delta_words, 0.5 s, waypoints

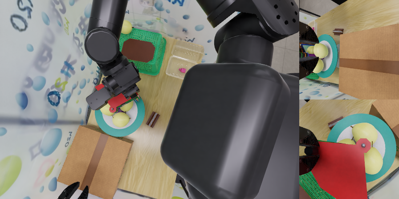R -79 655 134, 0 100 3, -57 -2 82, 16. L -242 593 -224, 25 82 52, -93 6 35, 27. Camera 973, 0 99 16, 100 0 0

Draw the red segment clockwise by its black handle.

R right 1 down 10 tipnear 2 open 54 L right 0 tipaway 0 open 1
